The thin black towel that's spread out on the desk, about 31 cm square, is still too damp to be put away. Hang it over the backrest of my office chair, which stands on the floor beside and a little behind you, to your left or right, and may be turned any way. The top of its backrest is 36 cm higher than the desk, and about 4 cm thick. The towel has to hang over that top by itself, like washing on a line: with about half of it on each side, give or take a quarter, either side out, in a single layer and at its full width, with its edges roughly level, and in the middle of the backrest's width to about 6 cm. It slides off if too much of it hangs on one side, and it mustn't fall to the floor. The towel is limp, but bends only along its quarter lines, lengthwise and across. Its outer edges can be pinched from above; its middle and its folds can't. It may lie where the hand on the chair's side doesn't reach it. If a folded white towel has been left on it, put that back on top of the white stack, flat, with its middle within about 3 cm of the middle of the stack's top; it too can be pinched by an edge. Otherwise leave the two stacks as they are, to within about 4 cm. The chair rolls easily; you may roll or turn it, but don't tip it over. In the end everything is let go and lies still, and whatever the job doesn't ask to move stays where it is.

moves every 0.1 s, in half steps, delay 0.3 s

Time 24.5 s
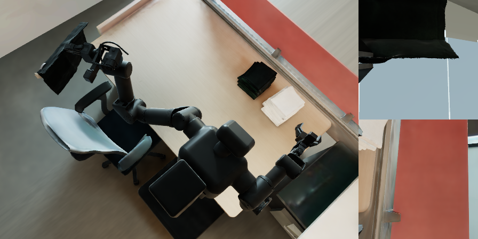C572 R691891367562526574576500435107e596891268 L376776421403506525495400503009e445850379

L460498439500478500491
L475498462500486500491e507502517
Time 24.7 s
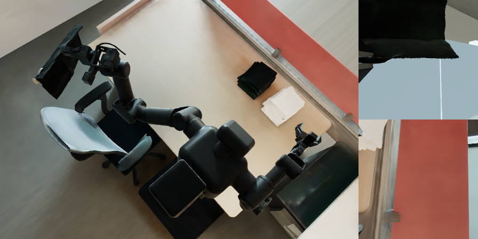C572 R691891367562526574576500435107e596891268 L373776417402506520494400502009e445850379

L476500461498484499491e509502523
L469500447501480498491
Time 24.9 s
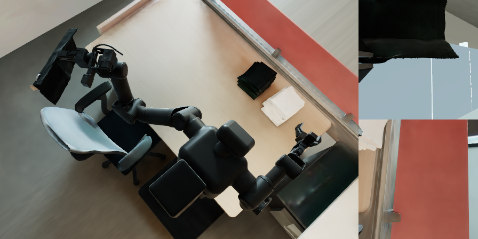C572 R691891367562526574576500435107e596891268 L369776411401506512494400502009e445850379

L463502436501478498491
L479500460501486498491
